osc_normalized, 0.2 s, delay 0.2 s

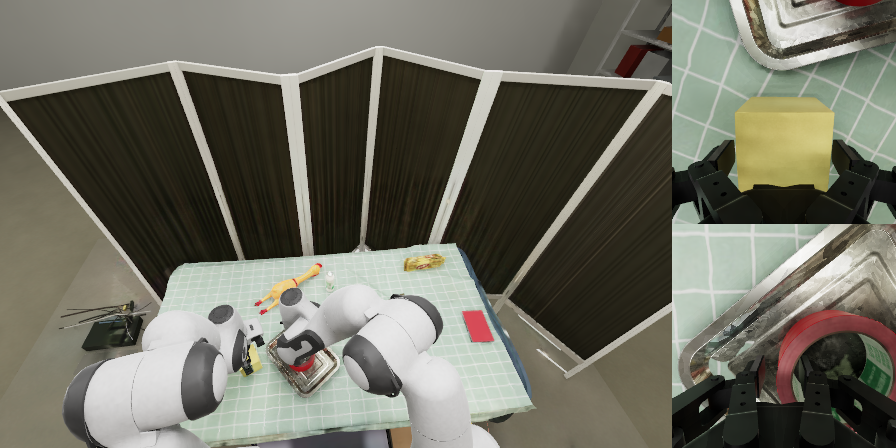R 433 105 30, 0 1 -100, -100 -6 0, 32. L 369 292 53, 0 0 -100, -89 -45 0, 85. Camera -58 -17 1161, 70 -2 -71, -4 -100 0

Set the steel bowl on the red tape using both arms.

[-0.008, -0.078, 0.193, 0.052, 0.057, -0.127, 0.25, 0.004, -0.089, 0.174, 0.005, -0.007, -0.014, -1.00]
